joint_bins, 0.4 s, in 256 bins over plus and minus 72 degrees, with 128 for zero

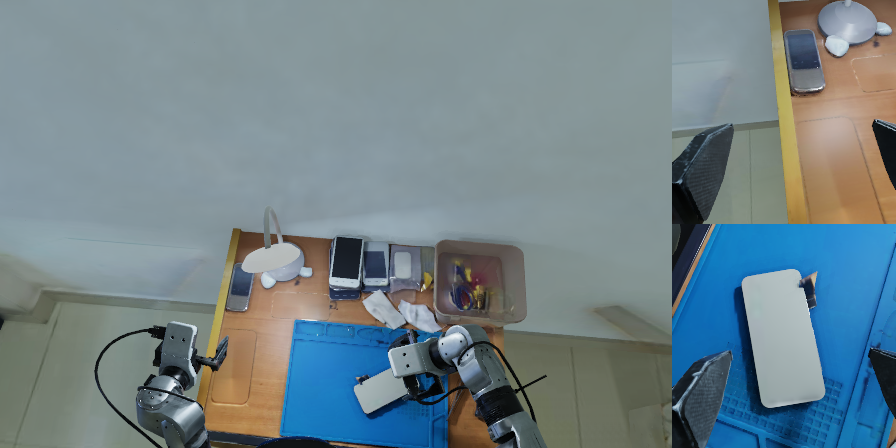R joints -23 -54 24 3 5 -2 80, 220 -149 65, -12 59 -80, 98 20 1, 82. L joints -14 11 20 -35 44 69 -73, 297 212 103, 77 -21 -60, -26 -97 1, 82. Camera 55 -44 1044, 44 0 -90, -4 -100 -2

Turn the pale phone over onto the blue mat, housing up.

118 129 143 135 128 122 126 255 128 128 128 128 128 128 128 255
